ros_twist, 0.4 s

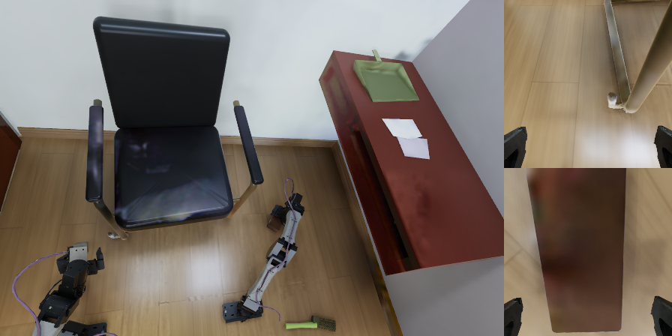R 423 -616 83, 12 -6 -99, -62 -78 -3, 89. L 277 301 291, 82 4 -58, 4 -100 -1, 90. Camera 6 -2 1460, 46 -30 -84, -15 -95 26

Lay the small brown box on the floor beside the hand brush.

right_twist: {linear: {x: 0.004, y: 0.007, z: -0.017}, angular: {x: 0.03, y: 0.02, z: 0.01}}
right_gripper: {position: 0.090}
left_twist: {linear: {x: 0.000, y: 0.000, z: 0.000}, angular: {x: 0.00, y: 0.00, z: 0.00}}
left_gripper: {position: 0.090}
